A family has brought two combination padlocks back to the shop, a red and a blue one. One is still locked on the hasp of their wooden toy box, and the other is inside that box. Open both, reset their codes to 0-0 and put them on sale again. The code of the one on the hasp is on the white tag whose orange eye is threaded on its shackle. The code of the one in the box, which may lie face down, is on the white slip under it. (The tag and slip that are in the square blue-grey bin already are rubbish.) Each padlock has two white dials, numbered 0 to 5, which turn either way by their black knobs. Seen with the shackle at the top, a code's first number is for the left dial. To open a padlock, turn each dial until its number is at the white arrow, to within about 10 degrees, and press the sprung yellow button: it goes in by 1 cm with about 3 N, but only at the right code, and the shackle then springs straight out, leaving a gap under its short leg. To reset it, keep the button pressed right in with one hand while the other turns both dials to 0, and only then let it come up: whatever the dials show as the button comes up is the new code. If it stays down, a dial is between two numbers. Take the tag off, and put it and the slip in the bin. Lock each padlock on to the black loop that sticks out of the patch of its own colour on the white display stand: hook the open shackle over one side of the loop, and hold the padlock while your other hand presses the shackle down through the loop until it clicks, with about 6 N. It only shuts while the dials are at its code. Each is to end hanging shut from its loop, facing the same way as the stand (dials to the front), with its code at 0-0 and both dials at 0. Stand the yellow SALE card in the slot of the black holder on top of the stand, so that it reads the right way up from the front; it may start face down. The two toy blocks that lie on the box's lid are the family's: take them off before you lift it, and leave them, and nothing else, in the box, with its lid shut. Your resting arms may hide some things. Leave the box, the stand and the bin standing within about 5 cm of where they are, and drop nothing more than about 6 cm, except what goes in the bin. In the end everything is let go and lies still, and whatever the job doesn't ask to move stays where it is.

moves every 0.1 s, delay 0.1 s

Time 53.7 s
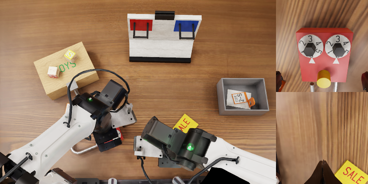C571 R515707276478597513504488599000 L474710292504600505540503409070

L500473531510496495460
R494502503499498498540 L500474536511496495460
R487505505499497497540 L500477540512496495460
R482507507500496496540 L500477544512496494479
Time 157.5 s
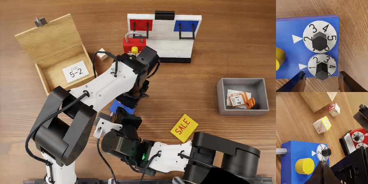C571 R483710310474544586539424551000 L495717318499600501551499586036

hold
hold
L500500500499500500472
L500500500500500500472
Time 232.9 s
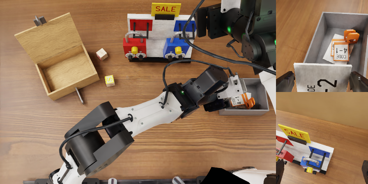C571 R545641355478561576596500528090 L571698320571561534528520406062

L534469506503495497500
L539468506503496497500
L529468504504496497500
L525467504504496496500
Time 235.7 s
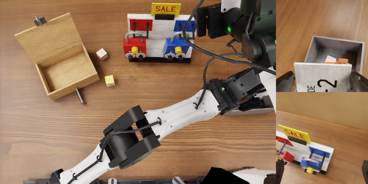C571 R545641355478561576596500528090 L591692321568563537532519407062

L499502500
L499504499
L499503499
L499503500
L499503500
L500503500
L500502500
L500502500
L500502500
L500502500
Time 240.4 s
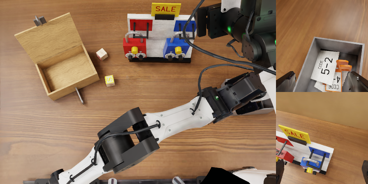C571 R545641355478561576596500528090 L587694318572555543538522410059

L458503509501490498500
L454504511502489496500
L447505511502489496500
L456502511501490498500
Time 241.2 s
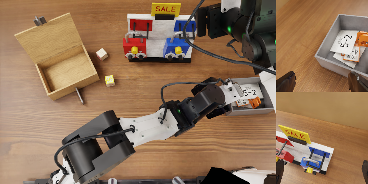C571 R545641355478561576596500528090 L562696320567548557553522418059

L458500509497491500500
L455500507495491501500
L448499508494490502500
L457498507495492501500
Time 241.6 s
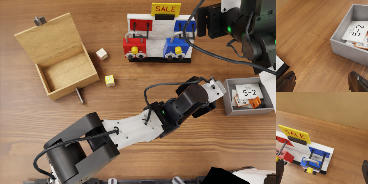C571 R545641355478561576596500528090 L550696322562551560559521422059

L458500506495492502500
L454503504493493503500
L448504505491492504500
L459501504493493502500
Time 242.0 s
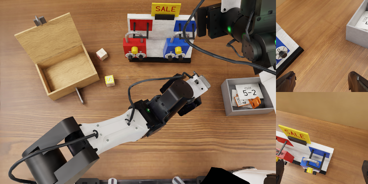C571 R545641355478561576596500528090 L537695324555556562565519426059

L462500502493494501500
L458504499491495503500
L451505501490494503500
L462502501492495501500
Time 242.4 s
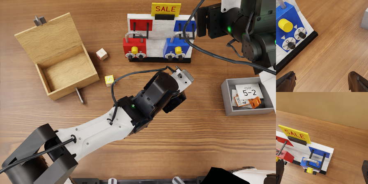C571 R545641355478561576596500528090 L524694325548562562570517430059

L464500502492495501500
L461502502491495502500
L455498506491494502500
L468497504494497500500
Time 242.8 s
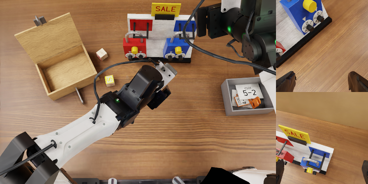C571 R545641355478561576596500528090 L511693327540569560574514435059

L470498505494498501500
L467501507492498503500
L460499512491497505500
L474492512496499502500
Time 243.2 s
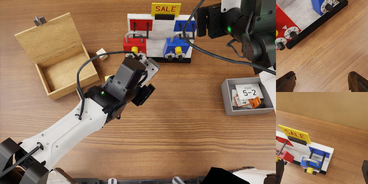C571 R545641355478561576596500528090 L499695329533577555578511439059

L476495514495500502500
L472503514492500504500
L465508519489499506500
L474510515491500505500
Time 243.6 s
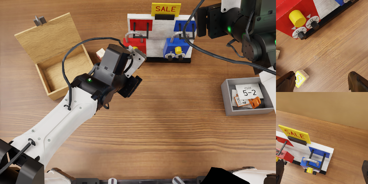C571 R545641355478561576596500528090 L489693334526582551580511441059

L475510516491501505500
L473509519490501505500
L467509525489499506500
L474508519492500505500
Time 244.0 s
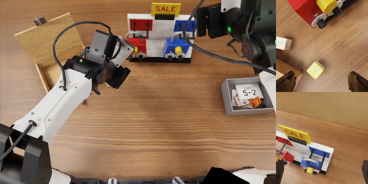C571 R545641355478561576596500528090 L479696340518589542581510443059

L475508520492501505500
L472509521490501506500
L466511527488500507500
L471511521491500505500
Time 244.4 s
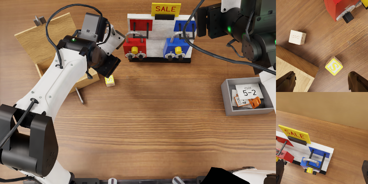C571 R545641355478561576596500528090 L471697346512594532582509443059

L472512523491501506500
L470513524488502508500
L471515525489502508500
L482521523488507508500
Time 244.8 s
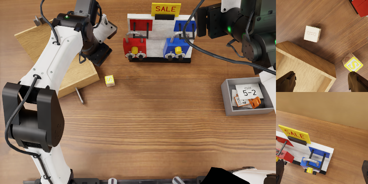C571 R545641355478561576596500528090 L463700355506597522581508442059

L494522519487511507500
L500519516491511505500
L503519512492511504500
L503516508492510504500
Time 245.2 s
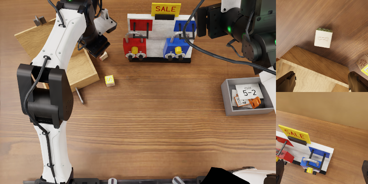C571 R545641355478561576596500528090 L462704360501599510575506434059

L505516508493510503500
L507518505493510503500
L507516503493509502500
L505514502494507502500
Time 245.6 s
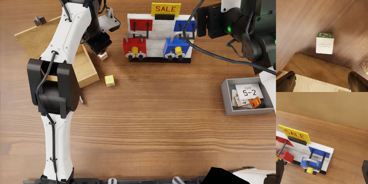C571 R545641355478561576596500528090 L464707363499600505569504428059

L504513502494506502500
L504514501494506502500
L505515502494506502500
L504515500494505502500
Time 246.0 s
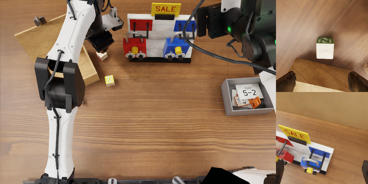C571 R545641355478561576596500528090 L465708365498600502566503425059

L502513499496504501500
L501511498497503500500
L500510496496502500500
L500510495496502500500
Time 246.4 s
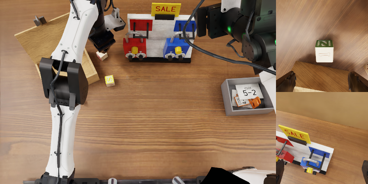C571 R545641355478561576596500528090 L465709366497600501564503423059

L500510496496502500500
L499509496497501500500
L499508497
L499504497
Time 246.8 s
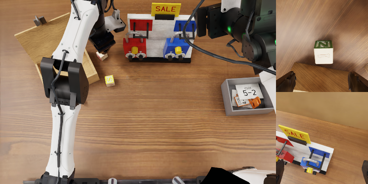C571 R545641355478561576596500528090 L465710365497600500563502422059

L499504497
L499503497
L499503497
hold
L500498502
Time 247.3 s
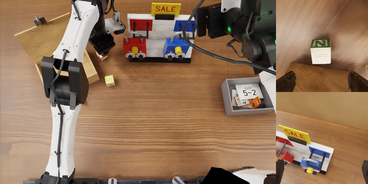C571 R545641355478561576596500528090 L465712364496600497563500422059

L500497502
L500497502
L500497502
L500497502
L500497502
L500497502
L500500500
L501504499
L500514497
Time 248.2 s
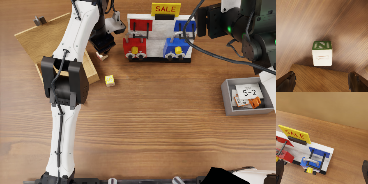C571 R545641355478561576596500528090 L465714365497600498563501422059

L500517497
L500508497
L500507496499499500500
L500507497
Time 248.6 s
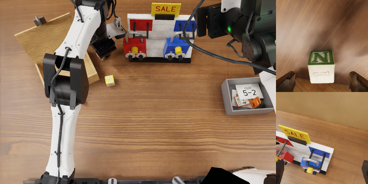C571 R545641355478561576596500528090 L465721365496600497563500422059

L500510497499499500500
L500511495
L500510495
L500512495
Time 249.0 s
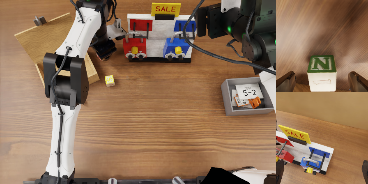C571 R545641355478561576596500528090 L465723365497600498563501422059

L500512494497499501500
L501506498499499500500
L501503500
L501503500
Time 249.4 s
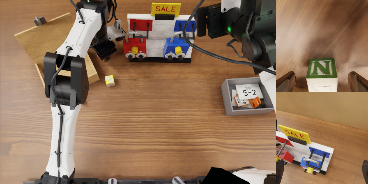C571 R545641355478561576596500528090 L465724365497600499563501422059

L501503499
L501504499
L501505498
L501505498
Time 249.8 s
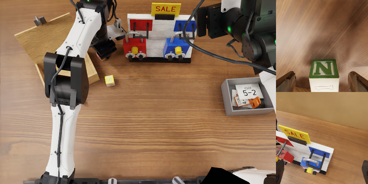C571 R545641355478561576596500528090 L466724366497600499563501422059

L501505498
L501504498
L501503499
hold
hold
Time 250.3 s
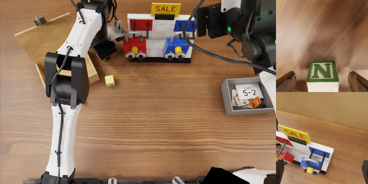C571 R545641355478561576596500528090 L465725365497600498563501423059

hold
hold
L501500500501500500460
L501500500500500500460
